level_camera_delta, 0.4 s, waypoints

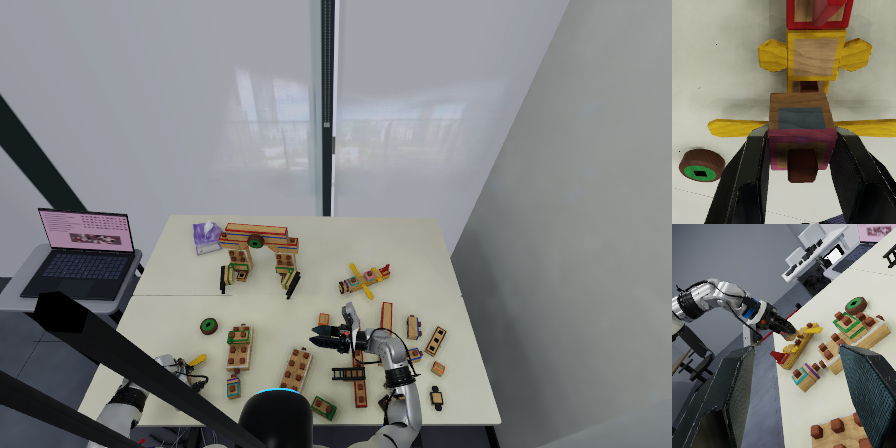R -34 805 361, -99 -2 11, 7 64 76, 49. L -396 933 298, -13 97 22, -82 2 -58, 31. Camera 1000, 2 73 68, 100 -2 0

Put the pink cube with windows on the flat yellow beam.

R500500500500500500501 L491507497499499504469
